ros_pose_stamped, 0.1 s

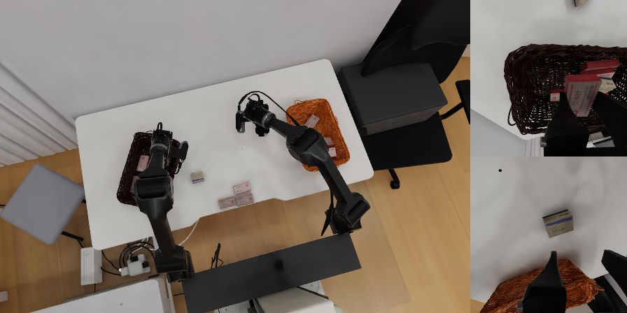R 455 -152 99, 15 -32 -94, 95 -23 22, 64. L 395 287 131, 4 21 -98, -90 42 6, 38. Camera -56 113 1428, 28 -8 -96, -26 -97 0
right_pose: {position: {x: 0.4546, y: -0.1520, z: 0.0992}, orientation: {x: 0.782, y: 0.597, z: -0.041, w: 0.175}}
right_gripper: {position: 0.0637}
left_pose: {position: {x: 0.3952, y: 0.2874, z: 0.1309}, orientation: {x: -0.531, y: 0.840, z: 0.080, w: 0.075}}
left_gripper: {position: 0.0383}

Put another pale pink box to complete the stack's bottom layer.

right_pose: {position: {x: 0.4449, y: -0.1852, z: 0.1284}, orientation: {x: 0.895, y: 0.422, z: -0.007, w: 0.147}}
right_gripper: {position: 0.0644}
left_pose: {position: {x: 0.3485, y: 0.2173, z: 0.1449}, orientation: {x: -0.603, y: 0.792, z: 0.066, w: 0.066}}
left_gripper: {position: 0.0000}
